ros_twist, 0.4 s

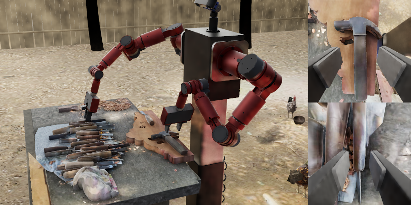R 588 -418 41, 30 2 -95, 6 -100 0, 32. L 242 77 127, 3 -44 -90, -100 -6 0, 56. Camera 910 1612 876, -33 -88 -34, -94 35 0

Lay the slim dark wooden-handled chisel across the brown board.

right_twist: {linear: {x: -0.001, y: 0.000, z: -0.037}, angular: {x: 0.00, y: 0.00, z: 0.00}}
right_gripper: {position: 0.031}
left_twist: {linear: {x: 0.000, y: 0.000, z: 0.000}, angular: {x: 0.00, y: 0.00, z: 0.00}}
left_gripper: {position: 0.055}
